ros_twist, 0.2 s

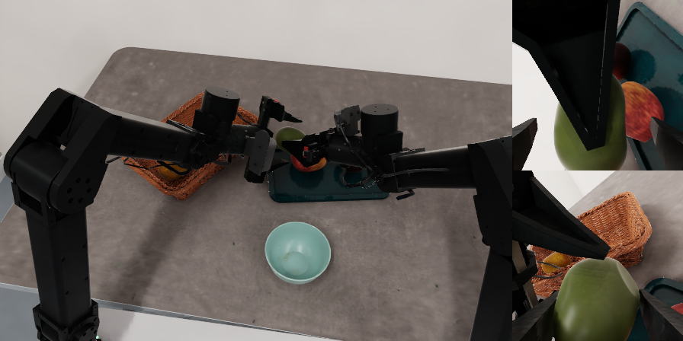R 427 -6 127, 37 87 -32, 73 -49 -48, 61. L 427 6 128, 45 -79 -41, -46 19 -87, 87. Camera -135 -2 722, 62 8 -78, 13 -99 0

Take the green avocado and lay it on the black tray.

right_twist: {linear: {x: -0.008, y: -0.018, z: 0.003}, angular: {x: 0.00, y: 0.00, z: 0.00}}
right_gripper: {position: 0.020}
left_twist: {linear: {x: -0.045, y: 0.081, z: 0.042}, angular: {x: 0.00, y: 0.00, z: 0.00}}
left_gripper: {position: 0.088}
